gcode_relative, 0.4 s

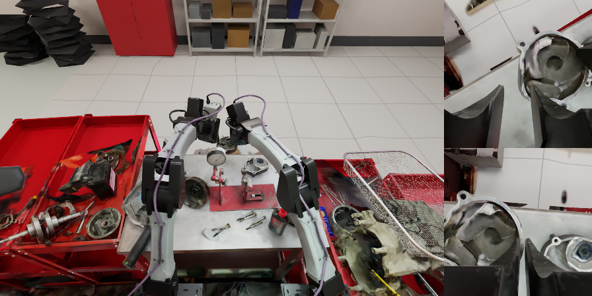R 553 -2 126, 67 5 -74, 7 -100 0, 5. L 557 97 143, 59 -46 -67, -49 -86 16, 28. Camera -93 64 829, 65 0 -76, 0 -100 0

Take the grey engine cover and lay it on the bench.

T1 G91 G1 X0.0 Y0.0 Z0.0 A0.0 B0.0 C0.0 S0.0
T2 G91 G1 X3.2 Y-4.1 Z-10.3 A-0.3 B-0.1 C0.1 S27.9
